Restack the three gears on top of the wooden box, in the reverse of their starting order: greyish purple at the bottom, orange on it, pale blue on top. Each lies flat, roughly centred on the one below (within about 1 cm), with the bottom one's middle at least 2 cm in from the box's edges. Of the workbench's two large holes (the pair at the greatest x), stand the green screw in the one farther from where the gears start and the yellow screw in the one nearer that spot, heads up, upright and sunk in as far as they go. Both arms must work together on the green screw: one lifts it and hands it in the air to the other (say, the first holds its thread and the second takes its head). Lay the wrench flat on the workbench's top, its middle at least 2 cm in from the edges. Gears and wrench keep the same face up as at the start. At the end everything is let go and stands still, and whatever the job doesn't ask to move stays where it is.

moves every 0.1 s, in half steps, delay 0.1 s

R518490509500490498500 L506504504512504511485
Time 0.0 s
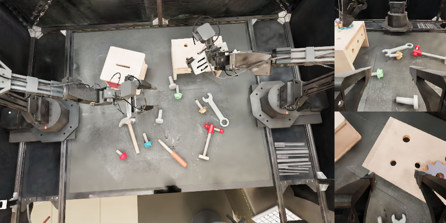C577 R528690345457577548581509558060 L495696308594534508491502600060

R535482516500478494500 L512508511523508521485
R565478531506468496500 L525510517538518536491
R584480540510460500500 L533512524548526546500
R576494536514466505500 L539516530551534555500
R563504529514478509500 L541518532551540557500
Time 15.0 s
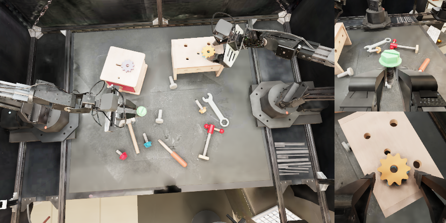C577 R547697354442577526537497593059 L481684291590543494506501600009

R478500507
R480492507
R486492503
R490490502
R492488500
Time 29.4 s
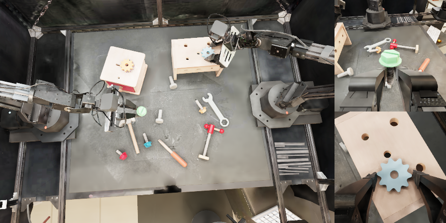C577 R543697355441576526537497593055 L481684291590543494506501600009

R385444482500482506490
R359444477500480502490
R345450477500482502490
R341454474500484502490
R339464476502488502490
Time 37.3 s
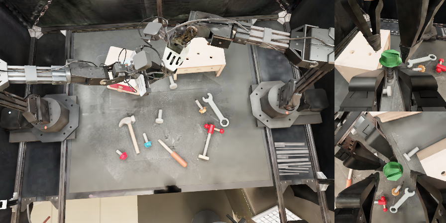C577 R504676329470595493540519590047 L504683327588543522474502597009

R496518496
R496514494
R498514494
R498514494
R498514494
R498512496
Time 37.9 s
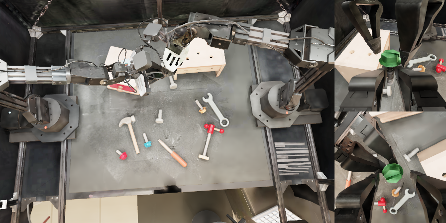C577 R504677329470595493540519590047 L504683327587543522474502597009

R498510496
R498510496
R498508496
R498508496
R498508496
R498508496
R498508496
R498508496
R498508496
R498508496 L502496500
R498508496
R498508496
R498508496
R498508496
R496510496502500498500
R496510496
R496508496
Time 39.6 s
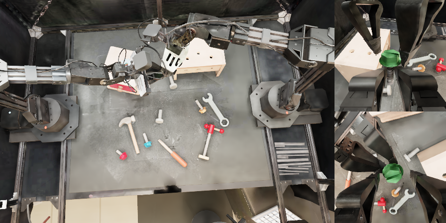C577 R504677328470595493539519590046 L504683327587543522474502597009

R496508496
R496508496
R496506496
R496506494
R496508496
R496506494
R496508494
R496508494
R496508496
R496508494
R496508494
R496508494
R496506494
R496508494
R496506494
R496508494
R494508494500500500472
R496506494500500500472
R498508500500500498484
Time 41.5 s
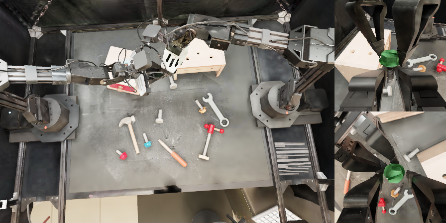C577 R504677328470595494539518590033 L504683328587543523474502597009

R498506498500502498486
R498506498500502498486
R498506496500500498486
R498506496 L500500500500500500524
R498506496 L500500500500500500524
R498504498 L500500498502502500517
R496504502 L500500492
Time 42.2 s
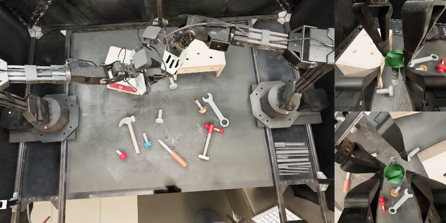C577 R504677327471596494538518591033 L503683329587543523474501596031

R496504504 L500500492
R496504504 L500500494
R496504504 L500500494
R496504504 L477500487
R496504504 L453498478
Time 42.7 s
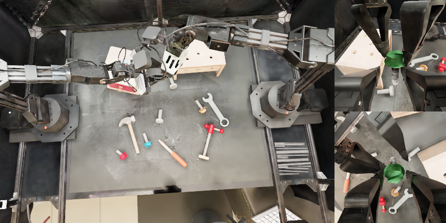C577 R504678327471596494538518591033 L503683328587543523474501597031

R509502528502502500490 L440506463504510510507
R524496549506502500490 L436520457511518525507
R544496590512502499490 L484554453524534547500
R558488623516504501490 L530584451535546566500
R568488633518504503490 L562592453541552572500
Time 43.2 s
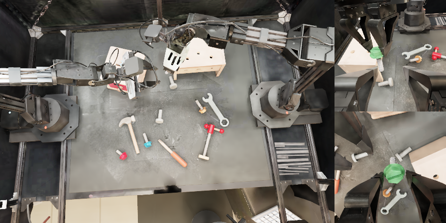C577 R509681338475597498537511592033 L499682321583553516492484598038

R570492631520504503490 L570592455543552574500
R559498611518502503490 L572596459545552574500
R550498592516502503490 L570594459545552572500
R543498574512502503490 L570600459545550574500
R537496566510502504490 L572600459543548574500
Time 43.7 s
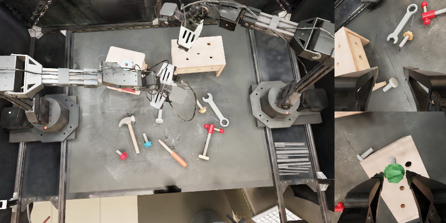C577 R520685360476597509536501593033 L519697313555583513543459580038

R526490545508502504490 L572602459541544574500
R515484525506504504490 L570598459539540570500
R507478512504504504490 L550582466529530555500
R506478508502502504490 L533566474522522543500
R506478506 L509538486513512527500
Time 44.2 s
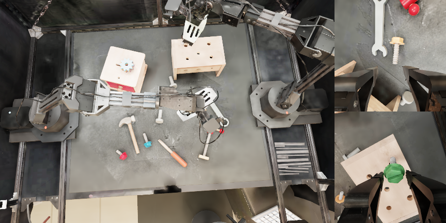C577 R523687364476597511536498593033 L536714305524594526579466552038

R506478508502502506490 L492522496507504516500
R504482506 L484512499504500510500
R502488506 L482512499502498510500
R502496504 L482512497500498510500
L482512497500498510500
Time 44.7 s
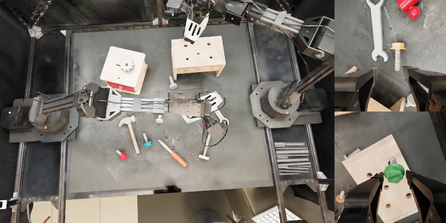C577 R524684365474596512537499593033 L537716305520594528581468550038

L486510497500500506500
L492506496
L492504496
L494500498
L496498500
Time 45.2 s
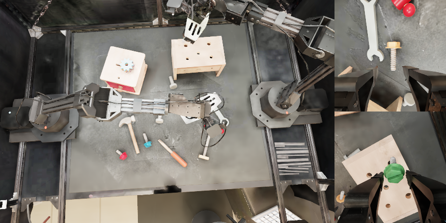C577 R524684365474596512537499593033 L535718305517594528582470550038

L500496500
L502494502
L502494502
L502494502
L500494502
L500494502
L502494502
L500494502
L502496500
L500496502
hold
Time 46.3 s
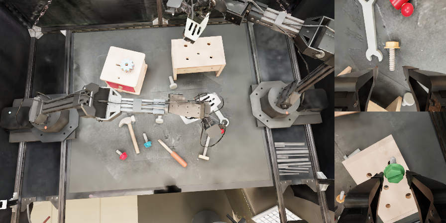C577 R524684365474596512537499593033 L535717305517594528582470550038

hold
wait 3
R502506498500500498490 L502512508502498502500
R504510492498500496490 L503524516
R508514490 L505532516502496502500
R511518488496500494490 L505544518502496504500
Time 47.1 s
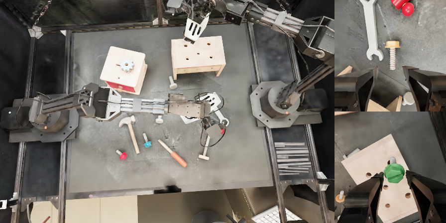C577 R524685365475596512537498593033 L535717306517594528581470550038

R510518490 L505548516500496506500
R510516490496500496490 L505550514500496506500
R510516490496500496490 L503550514
R510516490 L503550512
R506512492 L504540506
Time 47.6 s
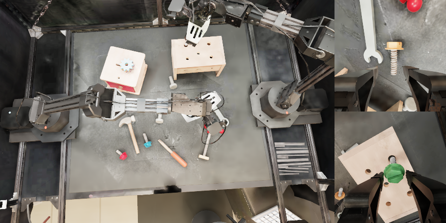C577 R527688363478597510537499593033 L536724308515595529581472551038

R502506496 L502530504
R500508498498500496490 L500522504
R498512500 L500520504
R494514502 L500520502
R492516504 L498520504
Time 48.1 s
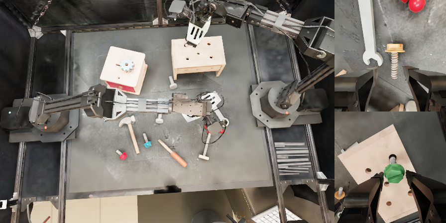C577 R527688363478597509537499593033 L537725309515595529581472551038

R492516502 L500516502
R492510502 L500510502
R496510502 L500504500
R496508502
R494506500
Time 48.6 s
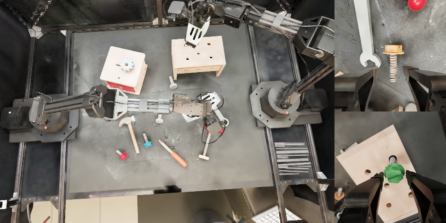C577 R526689363478597509537499593033 L537727309514595529581472551038

R496506502
R496504500
R498502500
R498502500
hold
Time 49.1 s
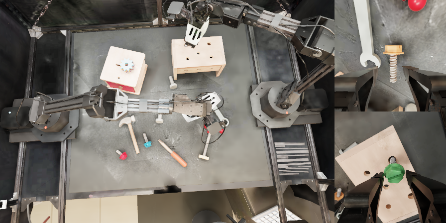C577 R526690364479597509537499593033 L537727309514595529581472551038

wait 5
R494510500498500496490
R492522500496500490490
R492528500495502488490
R492530498495500486490
R492530498497500486490
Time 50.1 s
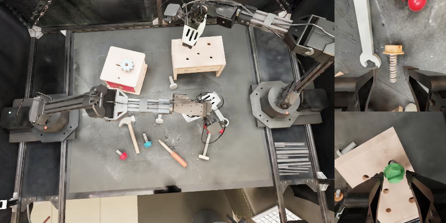C577 R525695364486599506537500593033 L537727309514595529581472551038

R492530500497500486490
R494520498498500492490
R498508498
hold
hold
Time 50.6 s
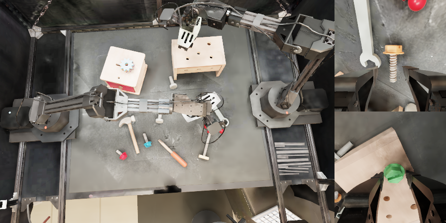C577 R523699364491599505537499593033 L537727309514595529581472551038

R500500498500500500514 L500500500500500500462
R500500498500500500512 L500500500500500500462
R500500498500500500509 L500500500500500500477
L502500500500500500493
L500502500500500502493
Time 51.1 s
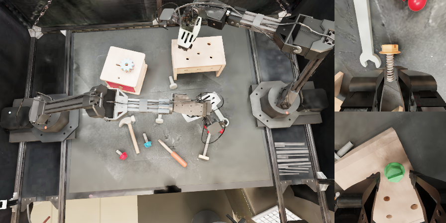C577 R523699364491599505537499593044 L537727309514595529581472551008

L500502500500500500493
L500476500
L500452498
R500484500 L494428502496498492493
R502470500 L492410506493494482493
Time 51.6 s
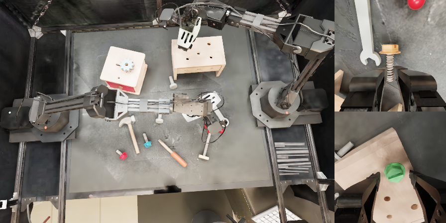C577 R523698364491600505537499593044 L536724309513595529581473552008

R498456496 L479408515484486461493
R496464496 L477432515484486463493
R494460494 L465440522476482451493
R489450483500498506500 L451444522469476440493
R483438471500496510500 L443432527461468426493
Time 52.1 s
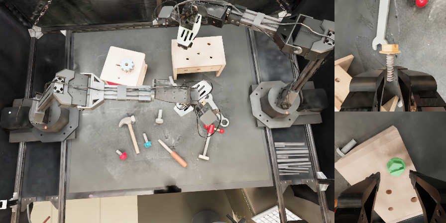C577 R523693363492600504537499593044 L530711312539590517563460566008

R474432451499494512500 L438432533460462422493
R469426436499492516500 L436438533460460424493
R460428418497488518500 L437444529462460424493
R458428410497486520500 L437448527462458424493
R458436410497486520500 L437450527461460426493
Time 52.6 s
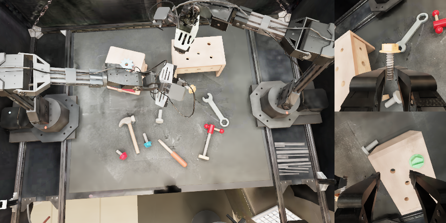C577 R516680349483598501530504595044 L518697319581558512514461591008

R458442412495488520500 L436454531459462426493
R462454422495488518500 L438458531459468428493
R463458428495490516500 L438464531461474430493
R471466441495492514500 L449472522471482445493
R474470449495492512500 L459482516480490459493
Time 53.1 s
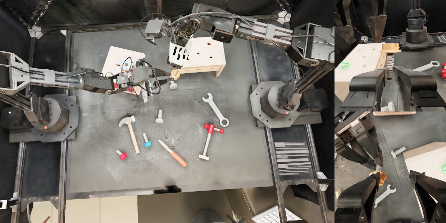C577 R508673332473596496522511597044 L506685326597513522478495597008

R485476469498496510500 L476498507489496479493
R493482488500498506500 L486510505496498494493
R498486498 L494520500
R500486500 L496522498
R500486500 L496524498
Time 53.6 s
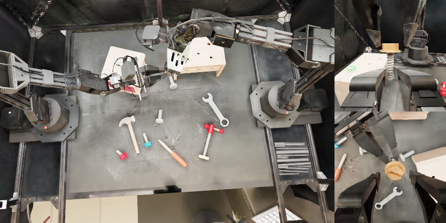C577 R506672328471595494519512597044 L504682327597503524476502597008

R500486500 L496524498
R500490498 L496518498
R500494498 L498512498
L498506500
L500504498
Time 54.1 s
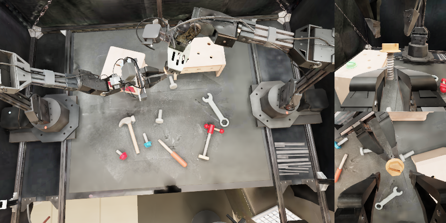C577 R506670328469595494519512597044 L503684327597505524476502597008

hold
hold
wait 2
R498514502
R498526502500500496500
R498532502
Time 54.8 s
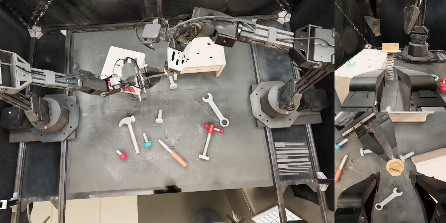C577 R505670328468595495519512597044 L503685327597505524476502597008

R500540500500500492500
R498544500500500492500
R496546498498500492500
R498540498498500494500
R502530498
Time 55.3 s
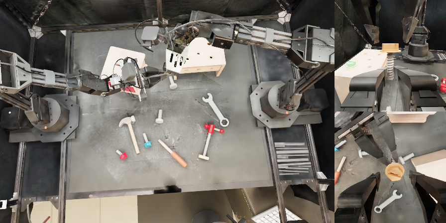C577 R504674328469595495520512597044 L503685327597505524476502597008

R504526498
R504522498
R502522498
R502522498
R502518498
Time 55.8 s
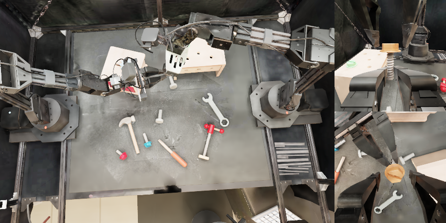C577 R505676328470595495520512597044 L503685327597505524476502597008

R502512500
R500504500
hold
hold
hold
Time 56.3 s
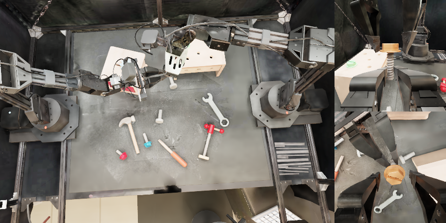C577 R505677328471596494520512597044 L503685327597505524476502597008

hold
R500500500500500500474
R500500500500500500474
R500498500500500500485
R500500500500500500486
R500500500500500500486
L500500502500500500525
L500500502500500500525
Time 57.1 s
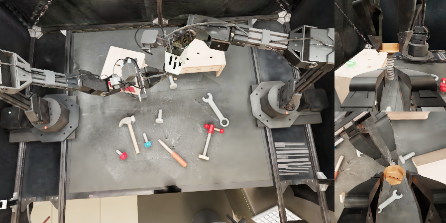C577 R505677328471596494520512597033 L503685327597505524476502597014

L500500502500500500518
hold
hold
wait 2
L476498495
L453498488
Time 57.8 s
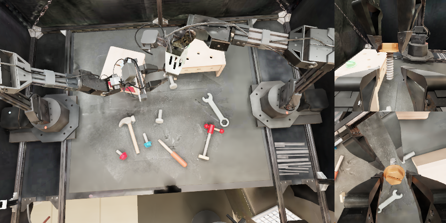C577 R505677328471596494520512597033 L502685327597506524476501597032

R519500519502502500490 L415492470498502500500
R540500536504506500490 L390488455498504500500
R573498570508510500490 L381494440498508504500
R596492597510514500490 L385502428498512506500
R613500611512516501490 L407508438498512508500
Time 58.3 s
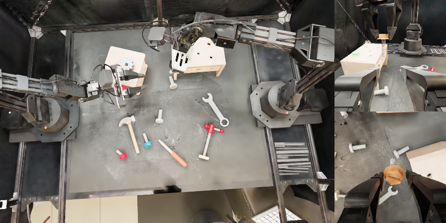C577 R514678336473596498523509597033 L480684317598508520480502598032

R621508614512516501490 L428508451500510508500
R615516604512516501490 L459510472500506506500
R608520595510514498490 L483508485
R588522578510512498490 L494508496
R577522568508510498490 L498508496
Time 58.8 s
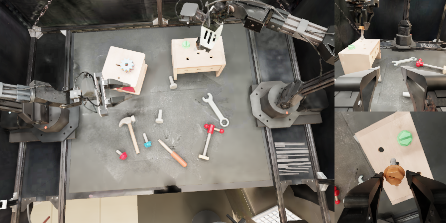C577 R538682357474596508533501594033 L471685311598511516484502599032

R563518557506508500490 L498506498
R558518549506508500490 L498506498
R537510532504506500490 L498506498
R517504515 L500504498
R508502506
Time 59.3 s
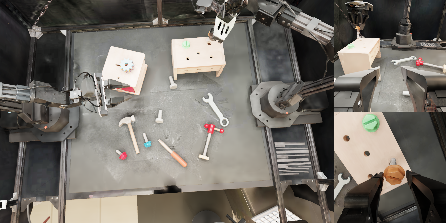C577 R547685366474596513538498593033 L471685311598511516484502599032

R506500504
R506502502
R506500502
R504502502
R504502502
R504500504
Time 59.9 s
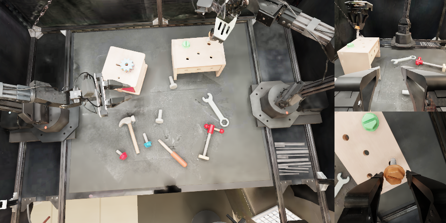C577 R547685366474596513537498593033 L471686311598512516484502599032

hold
hold
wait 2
R500506496498500498490
R504514494496500496490
R506518492496500496490
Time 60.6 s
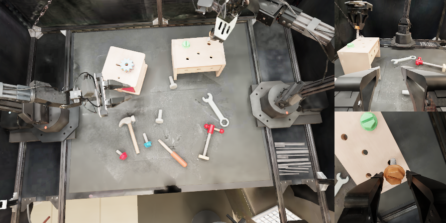C577 R548685366475596513537498593033 L471686311598512516484502599032

R508520490494500496490
R508522490494500496490
R508522490494500496490
R506516492
R502510496
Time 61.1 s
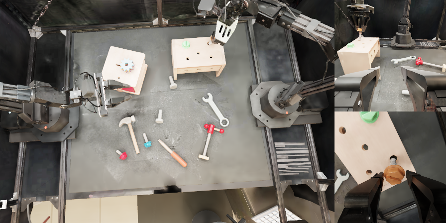C577 R550688364477597510537499593033 L471686311598512516484502599032

R498510502
R496514502498500496490
R494516504
R492516506496500496490
R492510504
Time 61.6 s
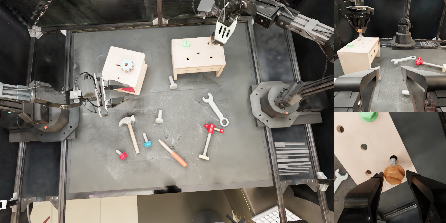C577 R550690364478597509537500593033 L471686311598512516484502599032

R494504504
R494502504
R494500504
R494500504
R496500502
R494500502
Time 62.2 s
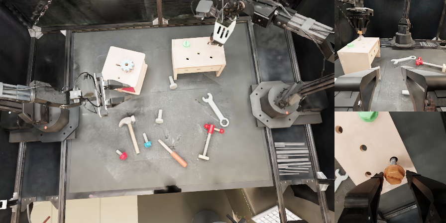C577 R549691365479598508537500593033 L471686311598512516484502599032

R496498502
hold
hold
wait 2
R496512500498500496490
R494522500498500492490
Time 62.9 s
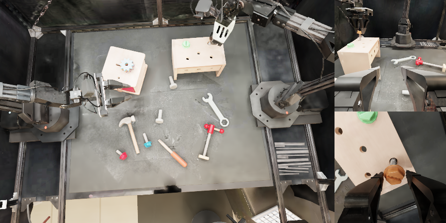C577 R549691365480598508537500593033 L471686311598512516484502599032

R492530502497500488490
R490532500497500488490
R490532500497500488490
R490530500496500490490
R494518500498500494490
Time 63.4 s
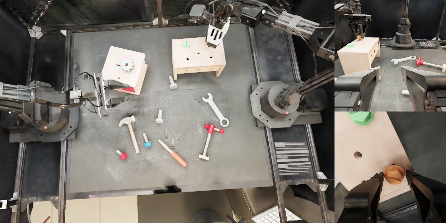C577 R547698366489599505537499593033 L471686311598512516484502599032

R498508500
R498504498
hold
R498502498498500498514
R498502498498500498512
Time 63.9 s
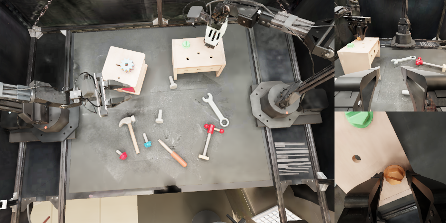C577 R547699366490599505537499593035 L471686311598512516484502599032

R500502496500500500508
R500502496
R500502494
R502502496
R502484492
